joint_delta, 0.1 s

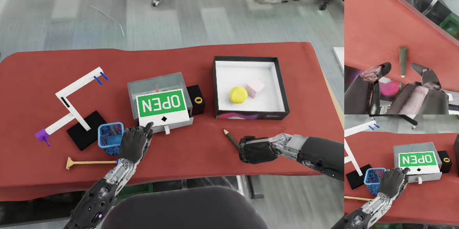R joints -50 -78 80 -97 103 -17 -25, 302 -289 30, 47 17 -86, -42 91 -5, 36, tips 19 7 142, 21 69 146, 4 36 88, -12 31 84, -31 31 83. L joints -23 11 -37 -84 -72 18 18, 408 18 93, 71 -62 -33, 28 -18 94, 25, tips 14 17 140, 13 68 145, 15 37 84, 30 31 80, 47 27 75. Camera 98 -6 766, 46 -7 -89, -16 -99 -1

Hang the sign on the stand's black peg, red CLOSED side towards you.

R500500500500500500500499t500500500 L498492495520475519524499t500500500
